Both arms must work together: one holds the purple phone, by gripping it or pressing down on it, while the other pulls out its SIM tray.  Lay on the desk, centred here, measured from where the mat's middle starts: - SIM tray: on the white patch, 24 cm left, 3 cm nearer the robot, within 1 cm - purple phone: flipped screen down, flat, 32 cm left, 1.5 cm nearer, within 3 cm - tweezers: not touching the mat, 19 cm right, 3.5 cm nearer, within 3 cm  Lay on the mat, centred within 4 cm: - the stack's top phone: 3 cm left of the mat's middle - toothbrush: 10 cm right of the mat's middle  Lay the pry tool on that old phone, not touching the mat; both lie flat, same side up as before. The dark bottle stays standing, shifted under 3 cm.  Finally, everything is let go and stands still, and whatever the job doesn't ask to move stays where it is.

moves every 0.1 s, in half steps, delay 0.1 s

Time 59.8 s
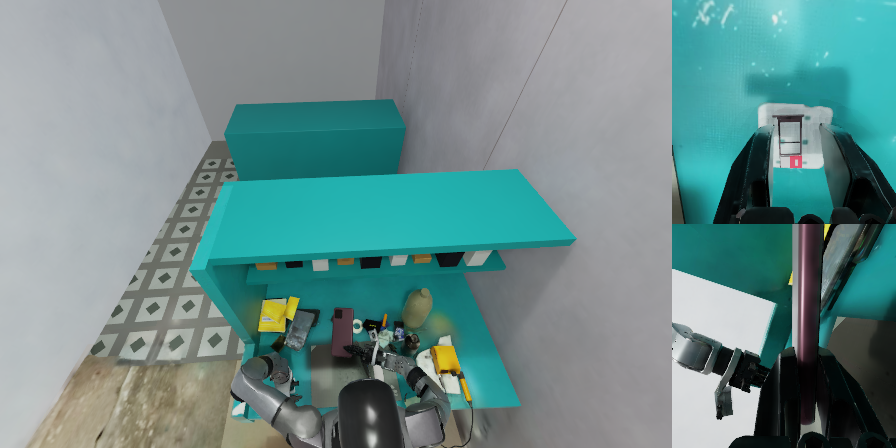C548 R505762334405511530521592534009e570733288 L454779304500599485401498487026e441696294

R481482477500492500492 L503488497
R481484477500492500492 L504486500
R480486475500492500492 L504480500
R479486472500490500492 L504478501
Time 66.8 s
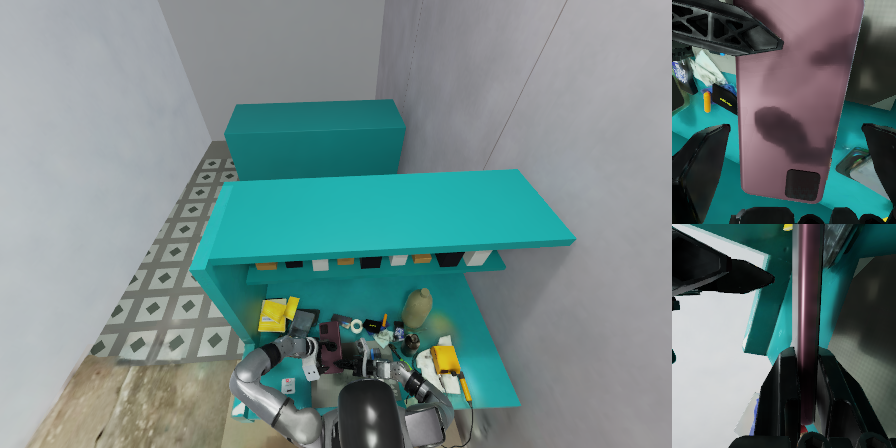C548 R497761321405527518532589533009e572733285 L489752330544587522411545500080e442687294

L506508517506506502500
L505506515504504501500
L504506512504504501500
L505508510
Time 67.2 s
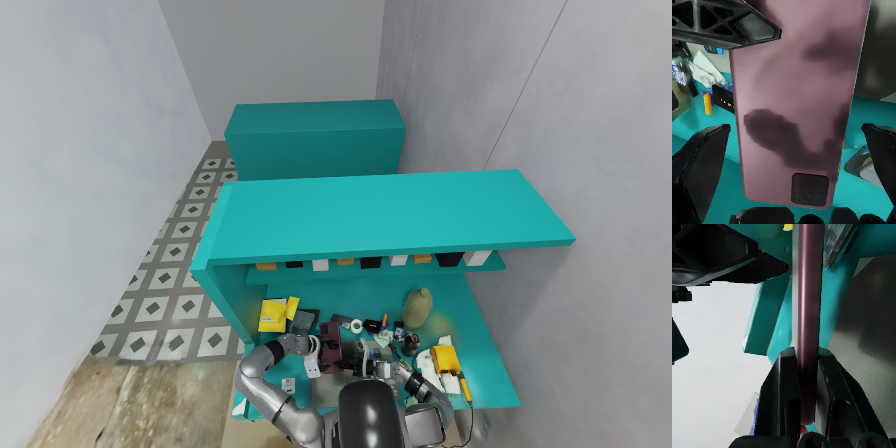C548 R497761321405527518532589533009e572733285 L490754332544587522410544504080e444688297

L503508508
L503506510
L503506510502502501500
L503504508
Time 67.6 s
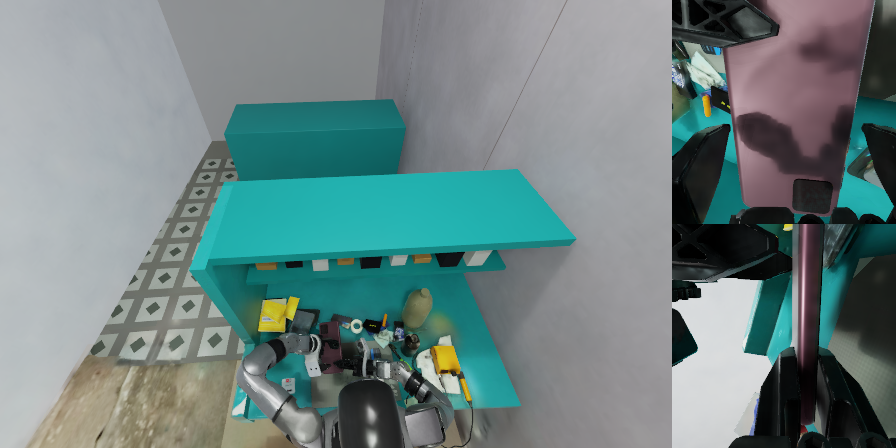C548 R497761321405527518532589533009e572733285 L491755333544587522410544505080e445689298

L505500504
L506498500
L506498500
L506496500
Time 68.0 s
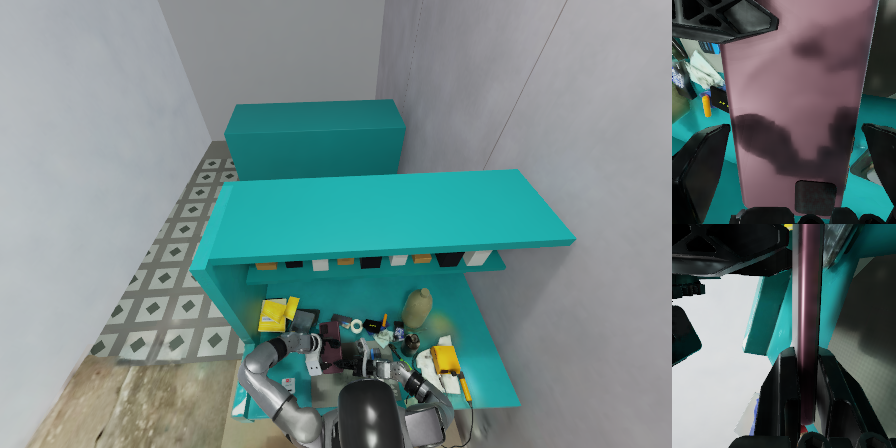C548 R497761321405527518532589533009e572733285 L491756334544587522410544507080e446690299

L508494501
L508494501
L507498503500496506500
L507500503499494513500
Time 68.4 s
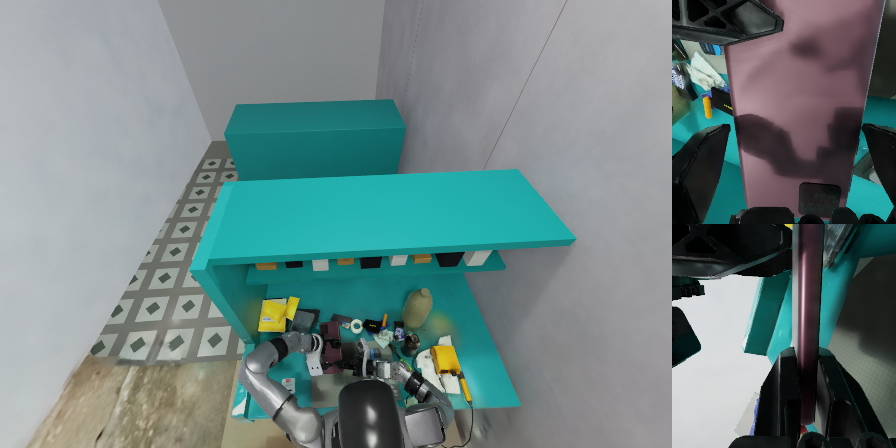C548 R497761321405527518532589533009e572733285 L492756334543588522410543506080e446690299

L507500505500492517500
L505502504500492517500
L505500504500494511500
L503496503
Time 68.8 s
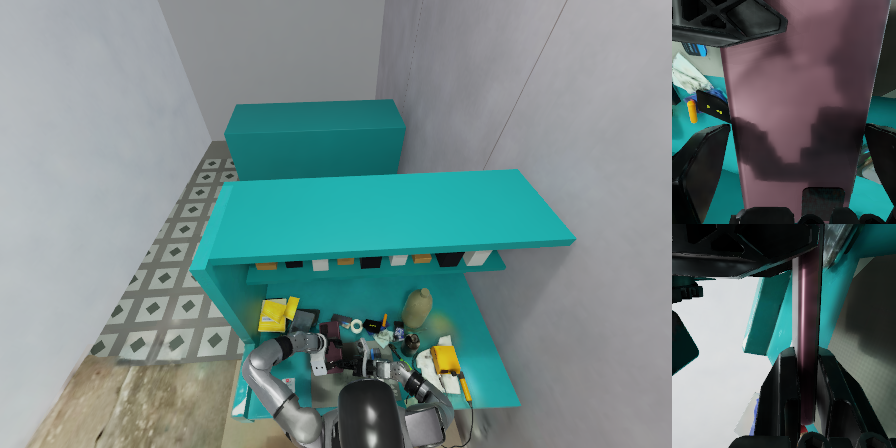C548 R497761321405527518532589533009e572733285 L493757334534591523406534503080e448689301

L501494503500498500479
L501494503500500500479
L502494501500500500482
L502494501501500498482
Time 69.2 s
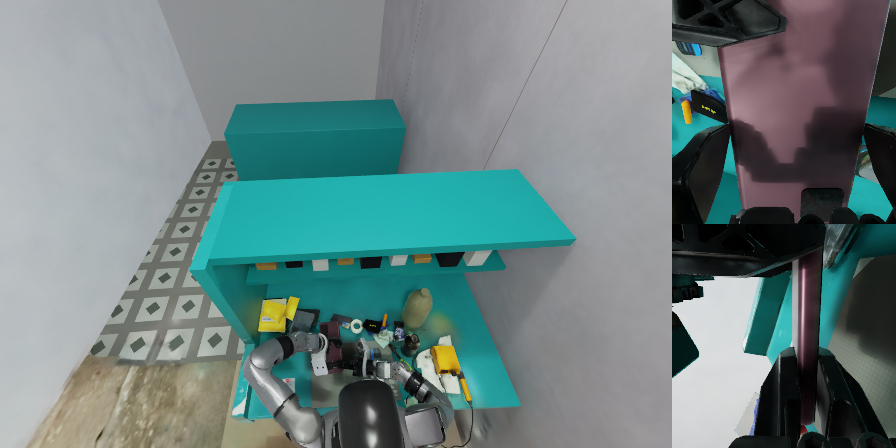C548 R497761321405527518532589533009e571733285 L492757334532592523405532502079e448689302

L502496501501500498482
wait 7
R503502499500500500527
R503502499500500500527
R503502499500500500520
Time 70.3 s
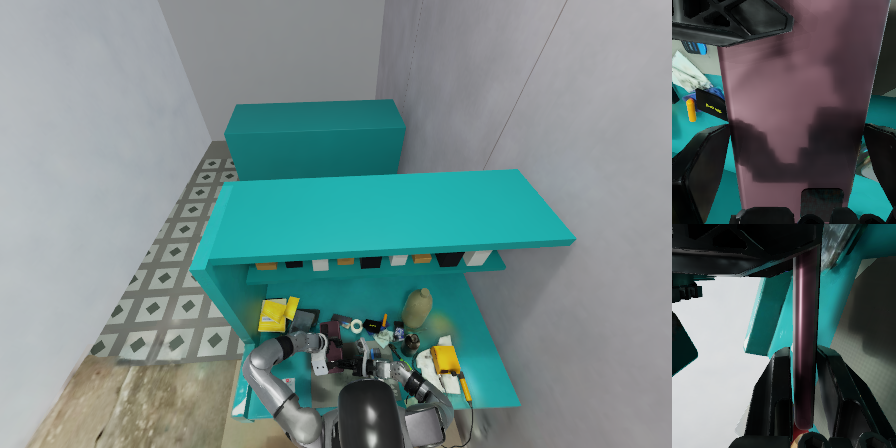C548 R497760321405526518531589533023e571733285 L493756334534591523406534503079e448689302

L495504502
L496502500
hold
hold
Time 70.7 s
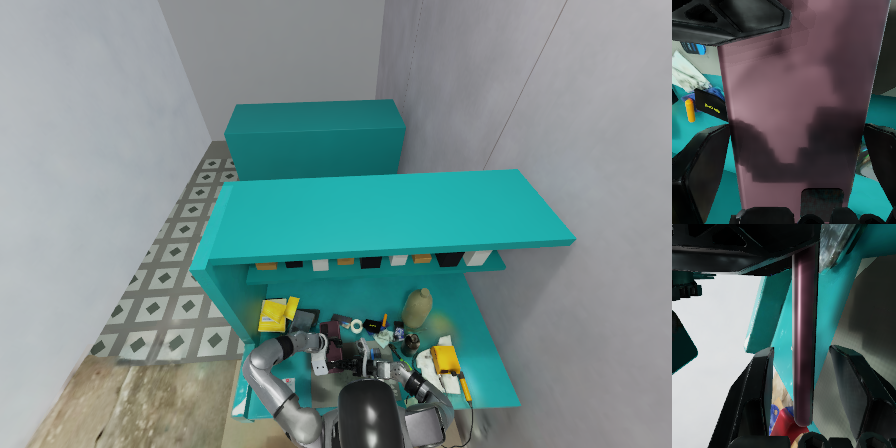C548 R497761321405526518531589533034e572733285 L493756334533592523406533502079e448689302

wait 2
R504500500 L490504503
R509498499 L481506503
R513496499 L471510502
R512492496 L465514501
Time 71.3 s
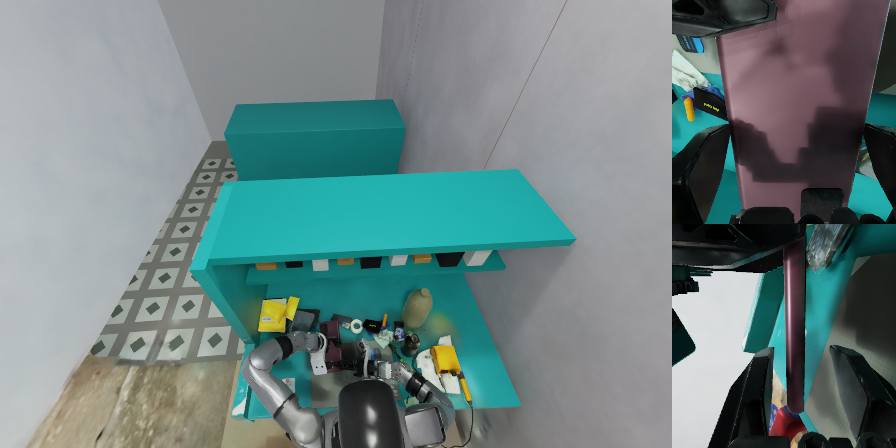C548 R498761321406527518532589533034e572733285 L491756335533591524406533503079e448689301

R509490495 L470514499
R508490497 L471512493494500504490
R510490497 L470512488493500506490
R513490499 L465514484491498507490
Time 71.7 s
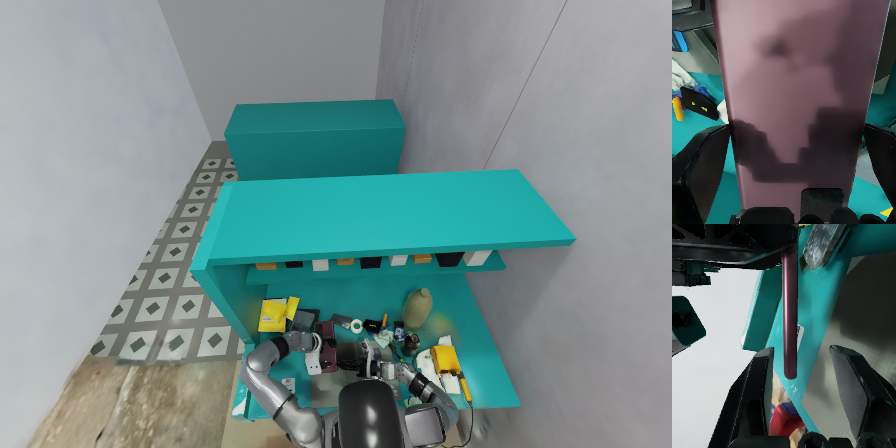C548 R501761320406528518533588533034e574732284 L487758335532592523405532502079e447689300

R514490497 L465514486493498506490
R507490498 L476510490496500505490
R509494499501502496514 L478510489496500505490
R514496501503506488514 L477512487494500504490
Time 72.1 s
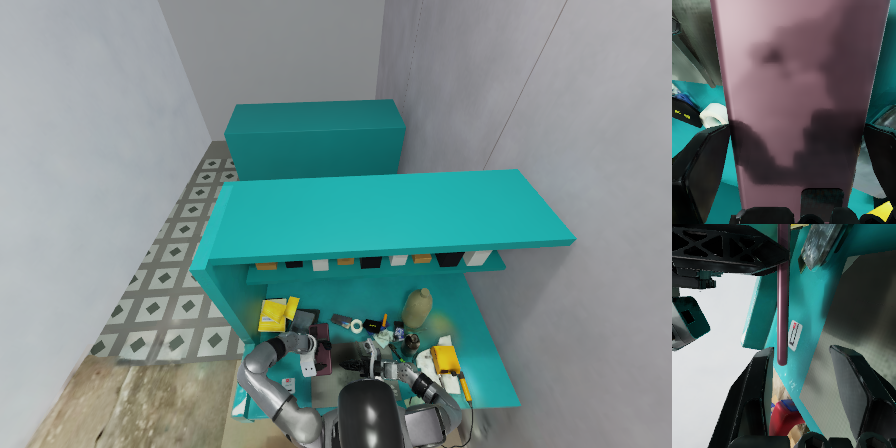C548 R503760320406528519533588533037e576731283 L482759333529594520404530501079e445689298

R523502507504510480508 L470514484494498504490
R526504510505512476500e508500480 L466514482493498506490
R520504510505512481500e503502482 L470514484493500506490
R522504511506510479500 L472514483491500505490
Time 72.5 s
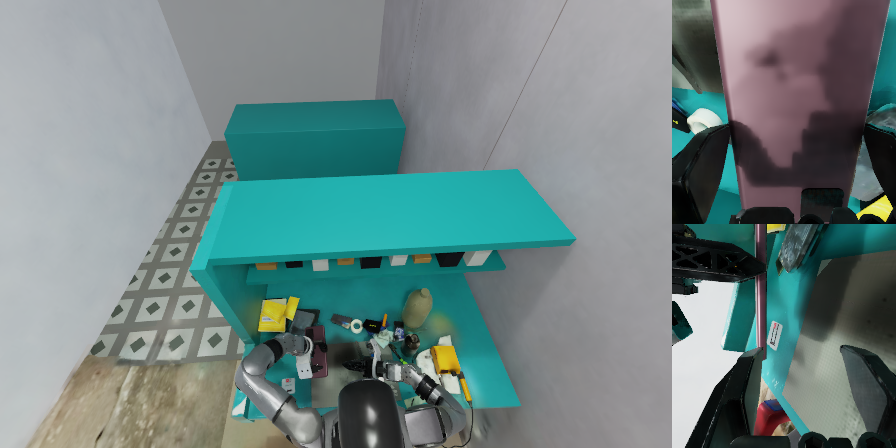C548 R507762321411539524545583532048e578730281 L478760331527595518404527500079e444689297

R525508512508512475500 L468514483491498505490
R524506510506510479500 L471514482494498504490
R522508509509510478500 L471514482493500506490
R525508512508512475500 L469516481493500506490
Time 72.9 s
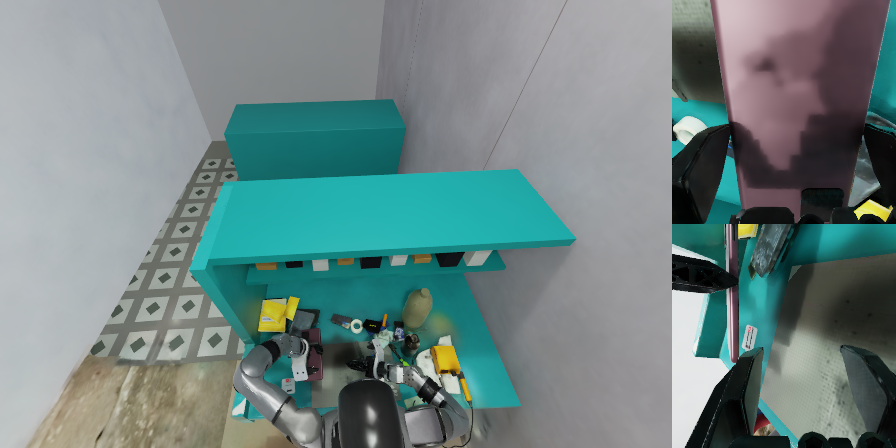C548 R511763322419549531558575532048e579730279 L474762329525596516403525499079e444689296

R522508511506510479500 L473514481491500505490
R526508510507512477500 L469514481491498505490
R528510511508512475500 L469516479491498505490
R524508510507510477500 L471514482493498506490
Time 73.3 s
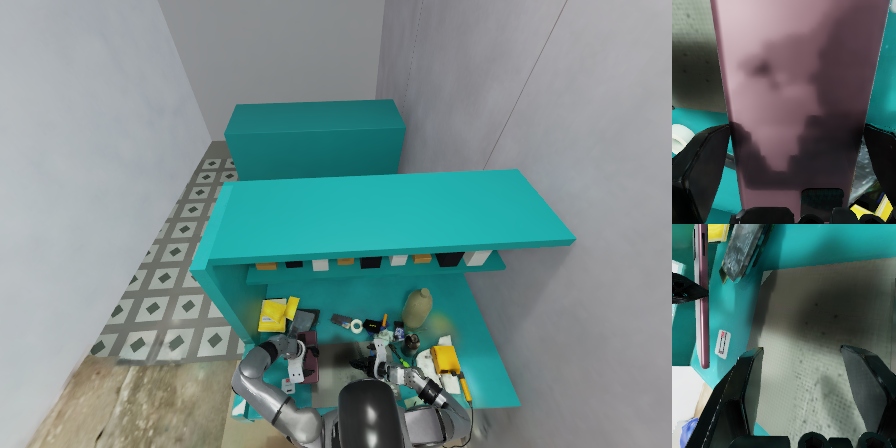C548 R516765324429559538570565530048e580729278 L471763328522597513403523498079e443689295

R526508510507510477500 L469516479491498505490
R528510511508512475500 L467516480491498505490
R524508510507512477500 L469514481491498505490
R524508510507512477500 L469514479491500505490
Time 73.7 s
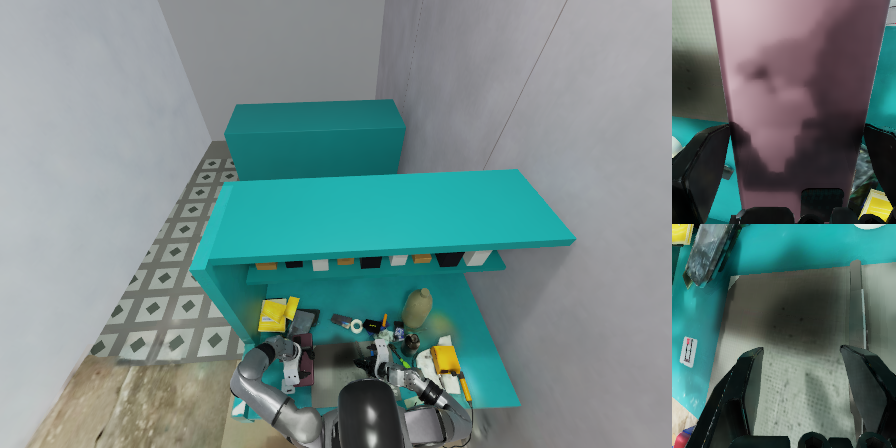C548 R520767325441567545580553527048e580729277 L466765326520597511402520497079e442689294

R526510506506512474500 L468514479491500505490
R524510505506510479500 L468516479493498506490
R522510504506510479500 L468516479493498508490
R525512508506510474500 L466516478491498507490
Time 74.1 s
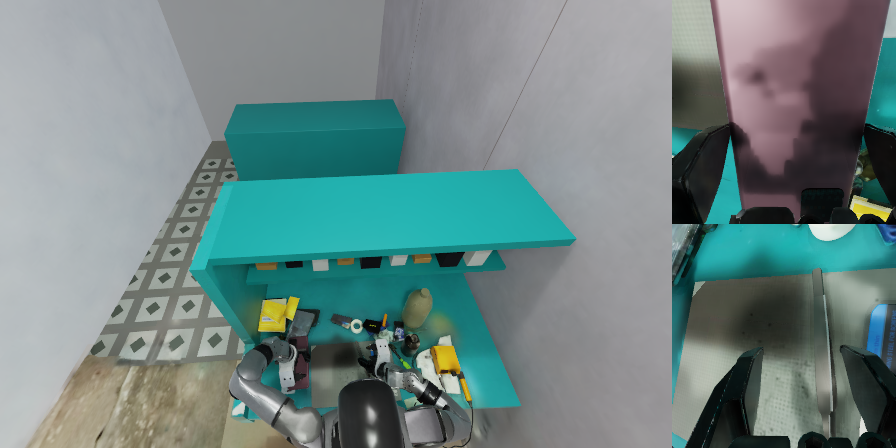C548 R525769327454573551589540523048e580730277 L462766324517598509402518497079e442690294

R521508506506508479500 L469514479491498505490
R517506505505506483500 L466514478491498507490
R516506504504506484500 L466516476491498507490
R514506503504508484500 L461518474491498507490
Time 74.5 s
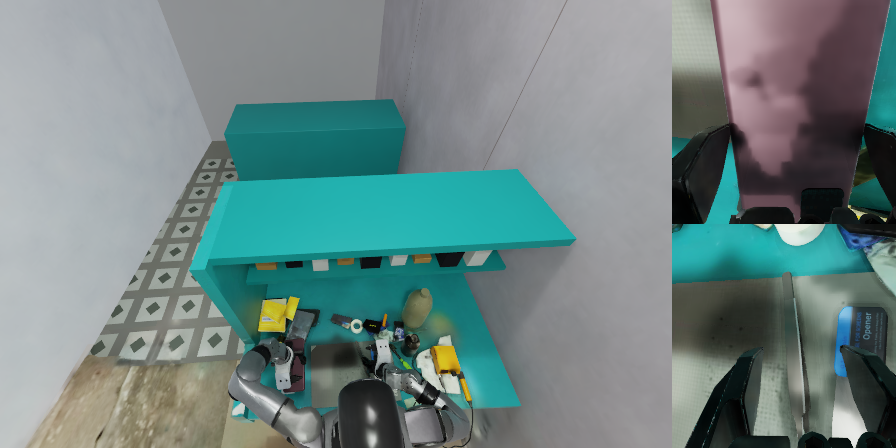C548 R529770328466576555594529519048e579730277 L458767322515599506401515496079e441690293

R509504504504504489500 L468514477491498505490
R509502504504504489500 L468514479491498505490
R511504504503504486500 L466514476491498507490
R515506506504506484500 L461516474490498509490
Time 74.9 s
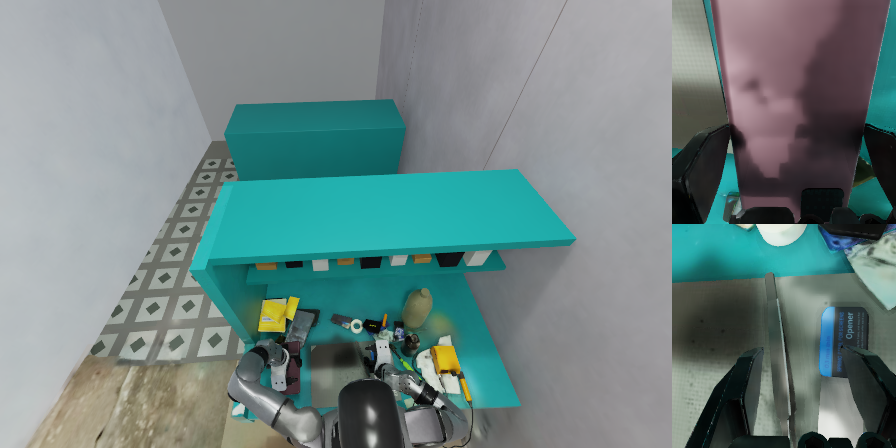C548 R531771329474578557596521516048e578731277 L454769320513599504401513495079e441690293

R514506503504506484500 L461516474490498509490
R517508505504506484500 L459518473488498508490
R516508504503506486500 L463516475489498506490
R517510505503506486500 L463516475491500507490
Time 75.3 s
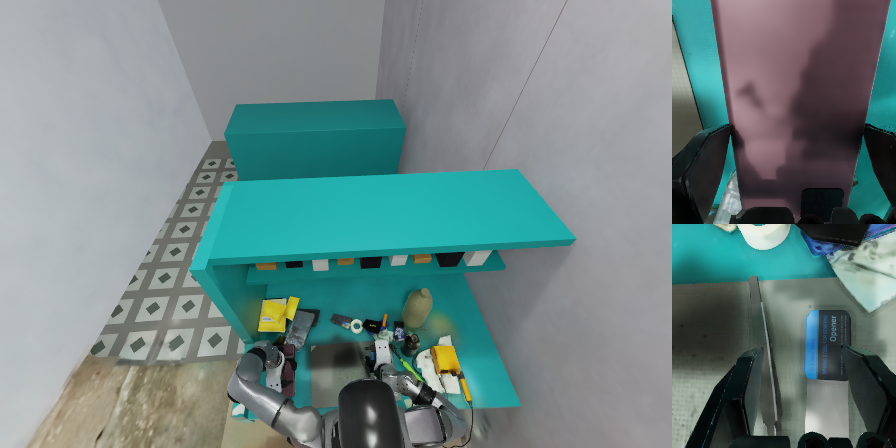C548 R533771329481578560598513513048e577732277 L449771318509600500401509494079e441691292

R517512505502508484500 L463518473491500507490
R521512506503508482500 L462520472490498509490
R521512506503508482500 L459520473490498509490
R522512504503508482500 L462518476490498509490
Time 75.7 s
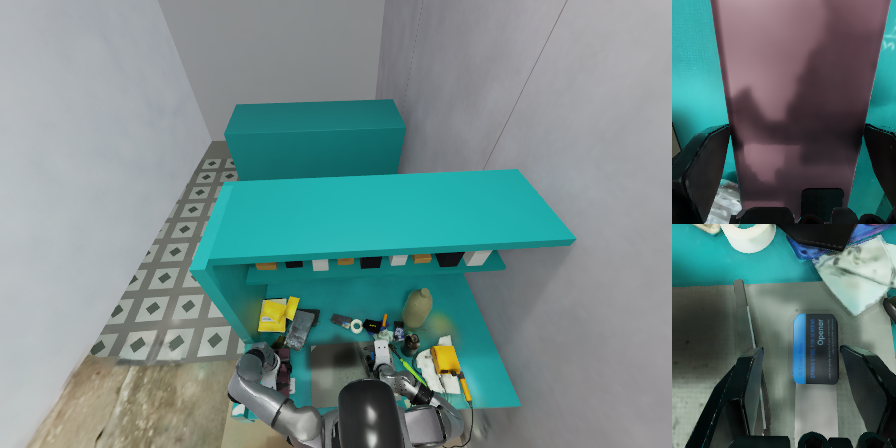C548 R535772330489578562599506510048e576733278 L445773316507600497400507494079e441693293

R514510501501506487500 L463520475488500508490
R510508502500502494500 L463522475488498508490
R506506500 L461524474488498508490
R506506500 L466520476491498507490
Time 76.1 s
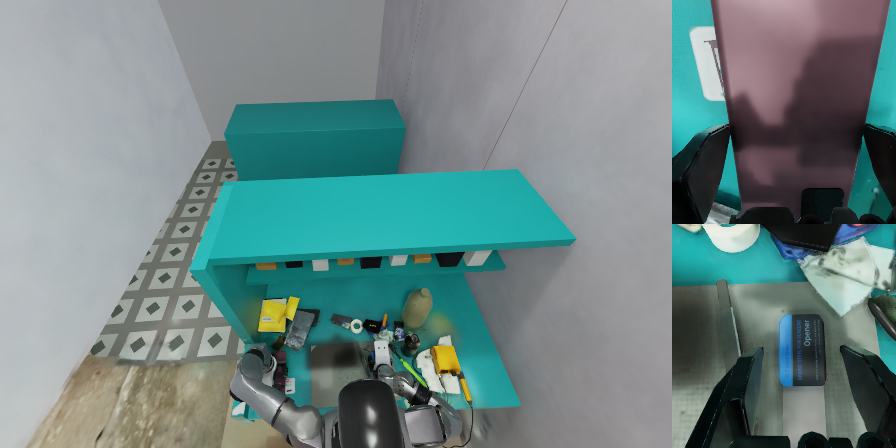C548 R537773331495577563600501508048e575733278 L441776314504600494400504493079e441695294

R504506500 L471518480493500508490
R504506500 L475518482493500506490
R504506500 L481518484493500506490
L481516484495498507490
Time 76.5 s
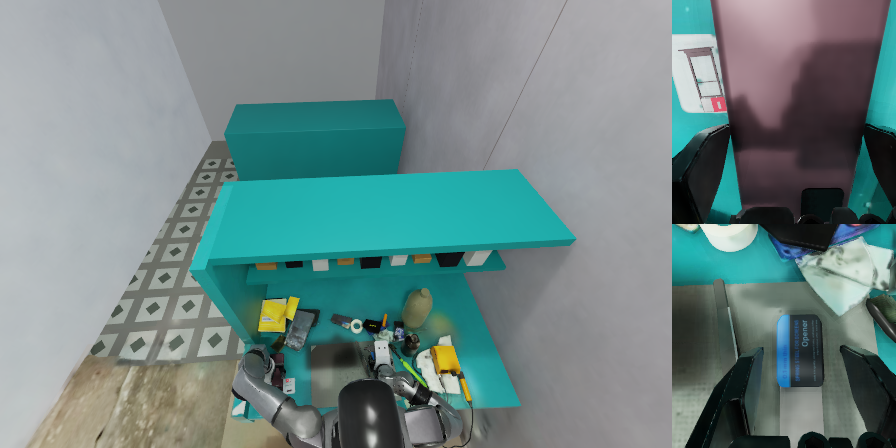C548 R537773331495577563600500507048e575733278 L439779313503600492400503493079e442697295

L484512485496498505490
L485512483494498504490
L486510486494498504490
L487510484494498504490
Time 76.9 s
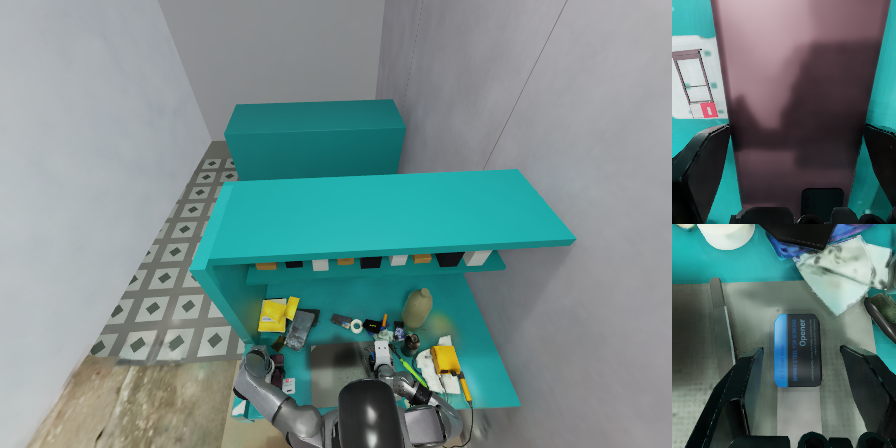C548 R538774331496577563600499507048e575733278 L438781313502600492400502494079e442698295

L487506484496498505490
L487506484
L487504484495498502514
L487504484494498504500
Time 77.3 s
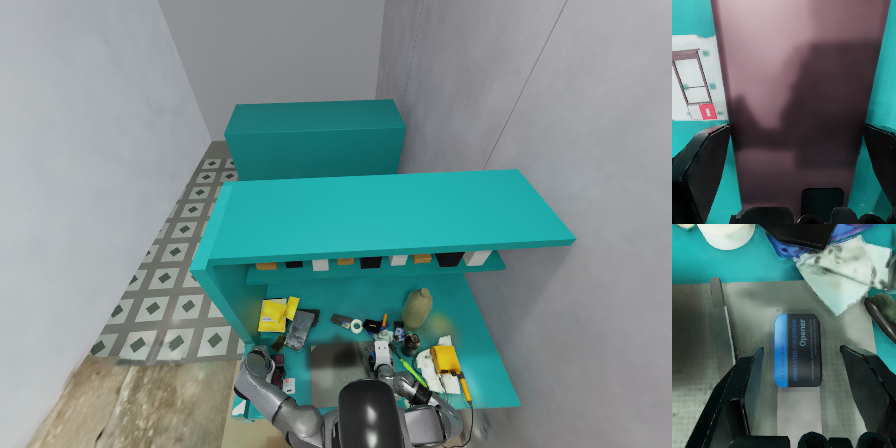C548 R538774331496577563600499507048e575733278 L438781313502600492400501494079e443699296

L488502487495498502500
L494502489
L495502491
L498502495
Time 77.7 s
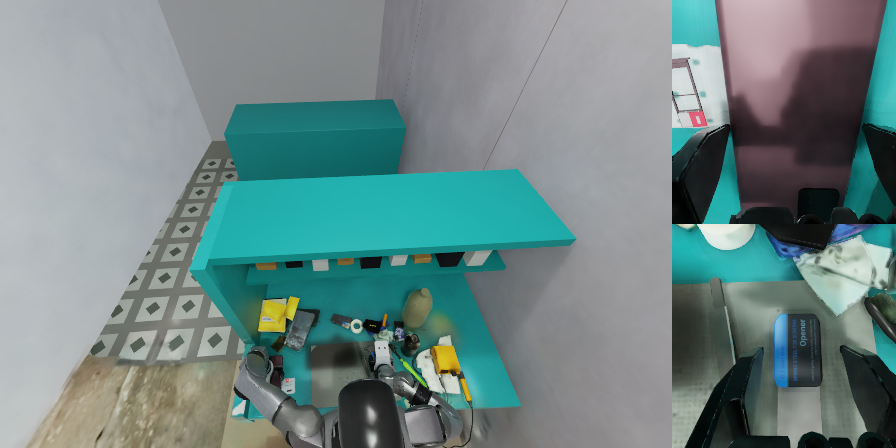C548 R537774331496577563600499507048e575733278 L437781311501600490400500493081e443699296

hold
hold
L500492500
L500486500
L500482500
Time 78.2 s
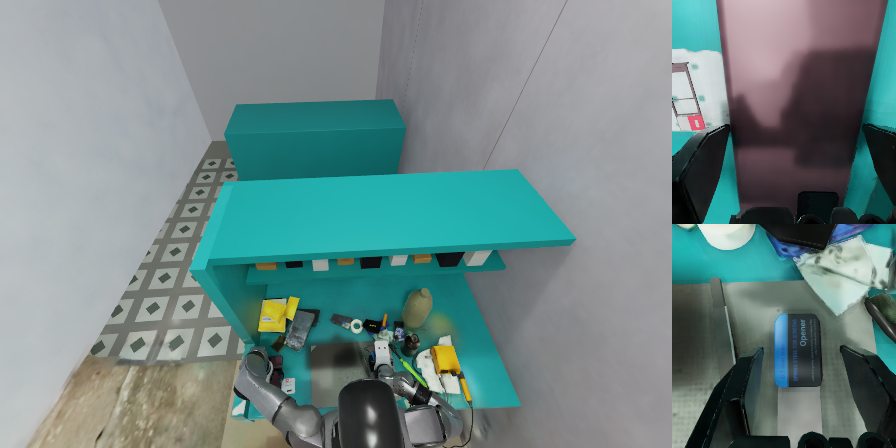C548 R537774331496577563600499507048e575733278 L437781311501599490400500492081e442699295

L502484501
L501484503
L501486503
L499486502
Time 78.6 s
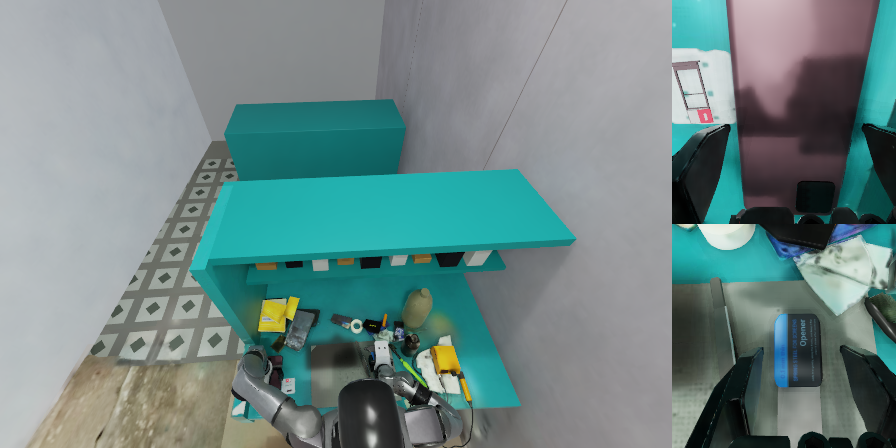C548 R537774331496577563600499507048e575733278 L437778311502599489400501492081e442697295

L499488502
L501488503
L501488503
L501490503
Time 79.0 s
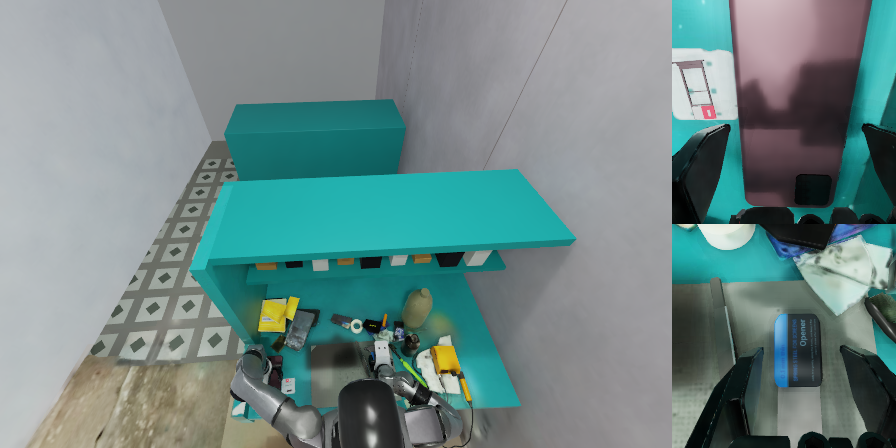C548 R537774331496577563600499507048e575733278 L437777310502599489400501492081e441695294

L500490504
L500490504
L500488504e494498489
L501490503e494498489
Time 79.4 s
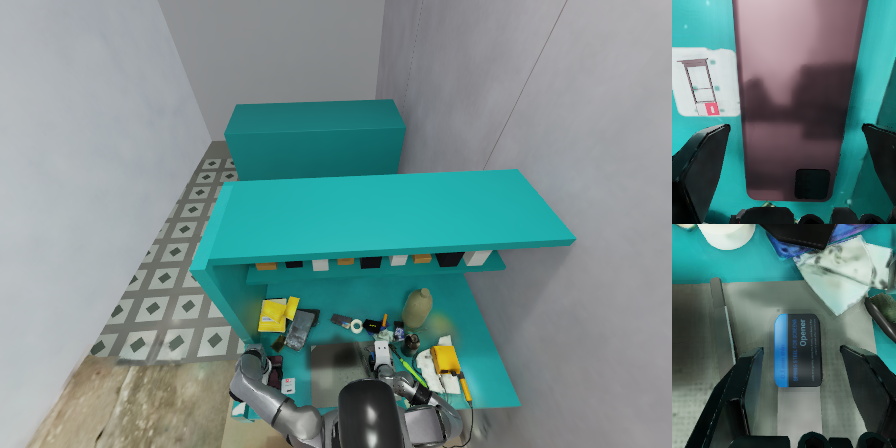C548 R537774331496577563600499507048e575733278 L436775310502599489400501492081e441694293

L502490505
L505490509
L503488508
L503490508
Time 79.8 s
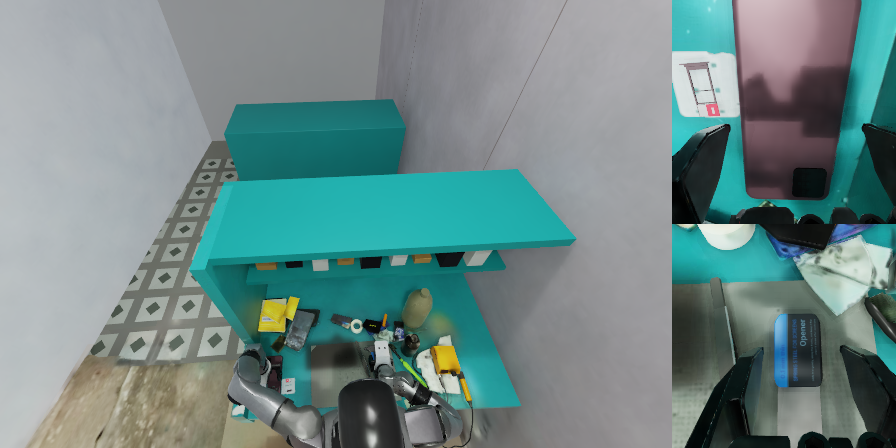C548 R537774331496577563600499507048e575733278 L436774310501599488400500492081e440694292

L503492508
L503494508
L503496508
L503496508
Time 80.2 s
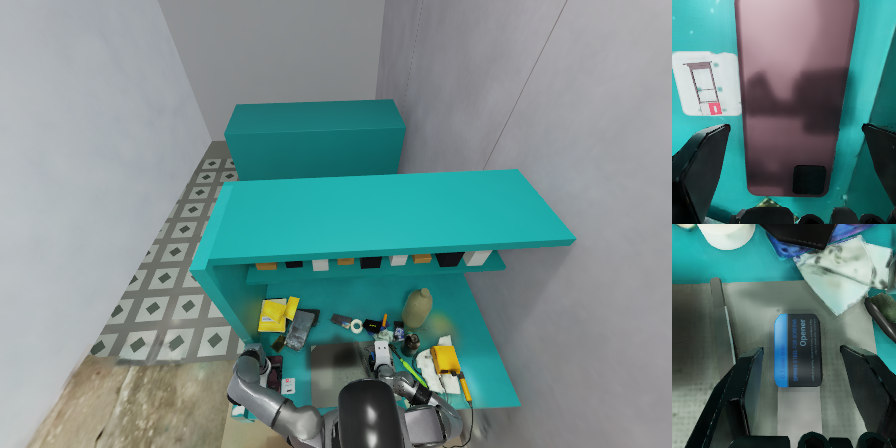C548 R537774331496577563600499507048e575733278 L436773310501599488400500492081e440694292

L503496510
L502498507
L500498504
hold
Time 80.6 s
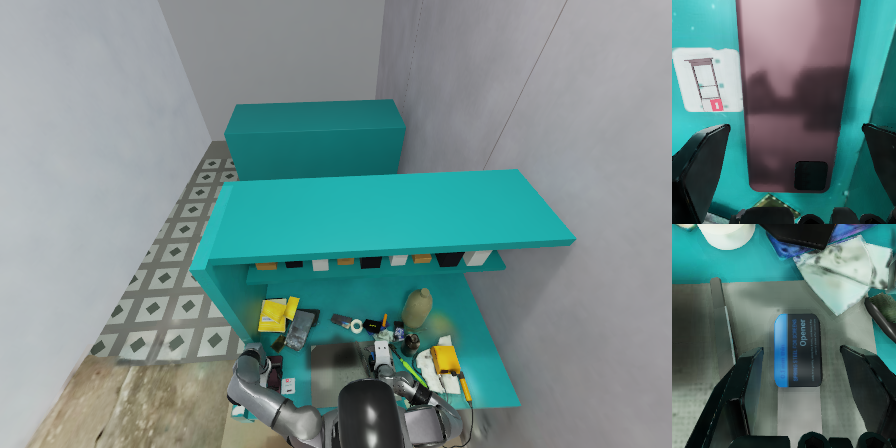C548 R537774331496577563600499507048e575733278 L437773311501599489400501492081e440693292

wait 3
L502500501e500500500
L507502503501498498500e500500500
L517504505503494493500e498502499
L529504507505488487500e499502497
